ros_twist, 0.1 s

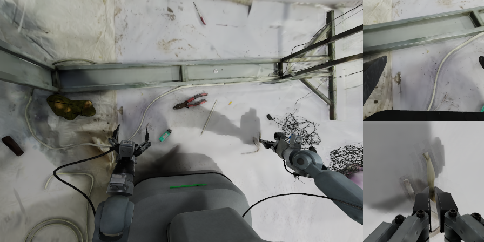R 186 -482 28, 14 -2 -99, -17 -99 0, 8. L 300 217 225, 80 -11 -59, -14 -99 0, 101. Camera 338 141 859, -3 -18 -98, -1 -98 18

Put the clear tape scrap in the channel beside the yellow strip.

right_twist: {linear: {x: -0.009, y: 0.012, z: 0.122}, angular: {x: 0.02, y: 0.01, z: 0.00}}
right_gripper: {position: 0.000}
left_twist: {linear: {x: 0.000, y: 0.000, z: 0.000}, angular: {x: 0.00, y: 0.00, z: 0.00}}
left_gripper: {position: 0.101}
